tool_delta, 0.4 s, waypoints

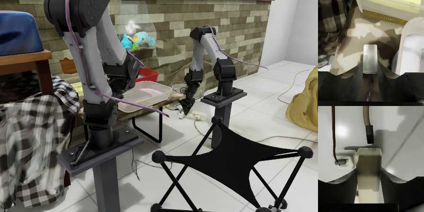R 175 624 1339, -38 92 11, 37 4 93, 41. L -212 362 824, -68 52 52, 58 -5 81, 26. Camera 655, 0 40 92, 100 -1 0

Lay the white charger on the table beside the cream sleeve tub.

R497503500497498499459 L490486502503498506474
